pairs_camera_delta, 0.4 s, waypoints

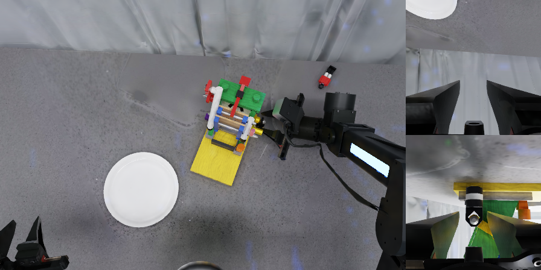R 155 -34 758, -80 -16 58, -37 89 -27, 41. L -281 145 465, -12 -58 80, -99 14 -5, 38. Camera 768, 0 -31 -95

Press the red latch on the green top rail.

R: position x=+14 y=+3 z=-10 rotation rx=+0.2 ry=-0.1 rz=-0.1 grip=+1 | L: position x=+0 y=+0 z=+0 grip=+1
